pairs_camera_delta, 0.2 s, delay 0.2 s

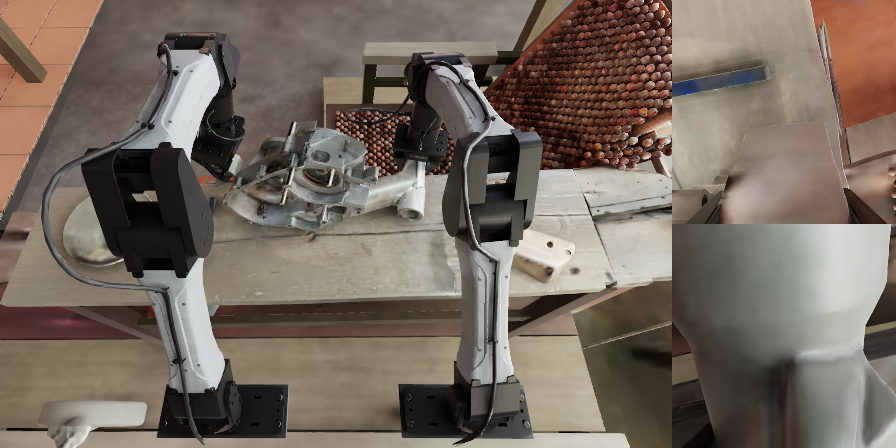R 167 -123 803, 1 48 88, 97 19 -11, 46. L -220 -114 714, -20 46 86, 20 -84 50, 43. Camera 696, -1 -46 -89

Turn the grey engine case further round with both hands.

R: position x=-9 y=-13 z=+6 rotation rx=+2.9 ry=-1.9 rz=-4.6 grip=-41 | L: position x=-2 y=+9 z=-7 rotation rx=+0.8 ry=-2.3 rz=-2.8 grip=-40
